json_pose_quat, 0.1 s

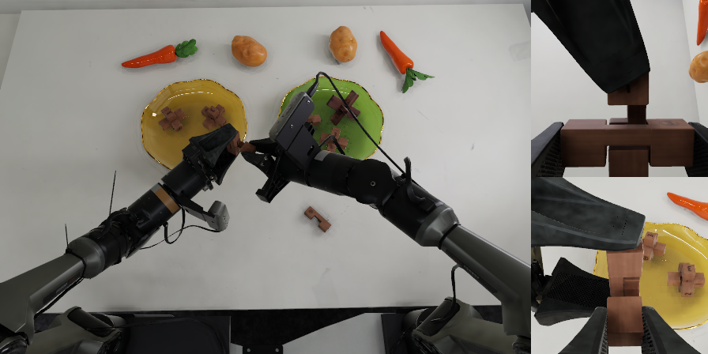R 281 16 253, 46 74 -50, 85 -53 0, 17. L 301 55 246, 69 -72 0, -1 -1 -100, 61. Camera 0 0 850, 37 -1 -93, -2 -100 0
{"right": {"position": [0.281, 0.016, 0.253], "rotation": [0.244, -0.757, -0.419, -0.438], "gripper": 0.017}, "left": {"position": [0.301, 0.055, 0.246], "rotation": [0.260, -0.266, 0.655, -0.658], "gripper": 0.061}}

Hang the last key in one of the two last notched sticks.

{"right": {"position": [0.282, 0.015, 0.252], "rotation": [0.245, -0.755, -0.423, -0.436], "gripper": 0.003}, "left": {"position": [0.301, 0.057, 0.245], "rotation": [0.262, -0.271, 0.655, -0.655], "gripper": 0.049}}
